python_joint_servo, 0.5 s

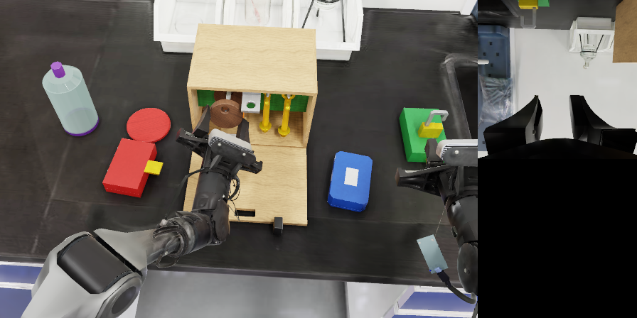R joints 0 89 -46 -1 -22 0, 460 -303 233, 97 0 -24, -1 100 -3, 26. L joints -35 141 -88 -37 -57 52, 578 48 129, 100 -8 4, 5 88 48, 63. Camera 17 -17 816, 56 4 -82, 7 -100 0
right.servo_j([0.003, 1.552, -0.804, -0.015, -0.379, 0.003])
right.gripper.move(0.026)
left.servo_j([-0.603, 2.463, -1.543, -0.645, -0.997, 0.904])
left.gripper.move(0.063)

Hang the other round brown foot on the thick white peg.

right.servo_j([-0.002, 1.573, -0.800, -0.007, -0.389, 0.005])
left.gripper.move(0.021)
